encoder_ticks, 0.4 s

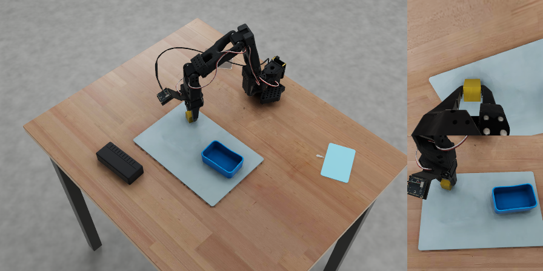R joints 23 14 16 59 97, 193 -71 24, 2 0 -100, 31 95 0, 23. Camera 765 562 1027, -43 -44 -79, -71 70 -1
2304,2204,2233,2725,3151,23

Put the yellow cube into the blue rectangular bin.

2293,2187,2217,2755,3148,0
